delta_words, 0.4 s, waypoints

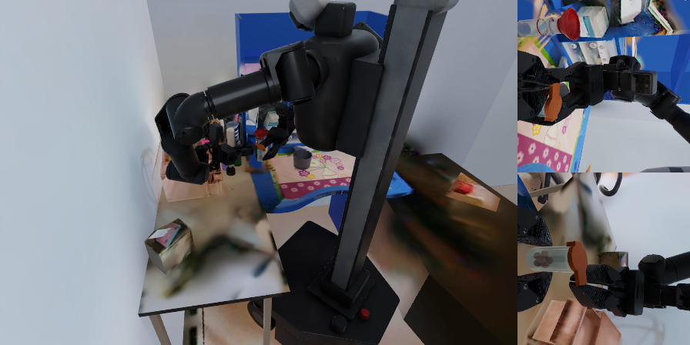R 8 648 1021, -56 31 -77, -80 0 59, 30. L -20 606 1029, 77 14 62, 63 -1 -78, 0. Camera 795, 0 58 81, 100 0 0

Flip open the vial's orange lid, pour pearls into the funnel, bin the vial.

R tipaway 0 close 30 L right 12 up 23 near 8 tipaway 0
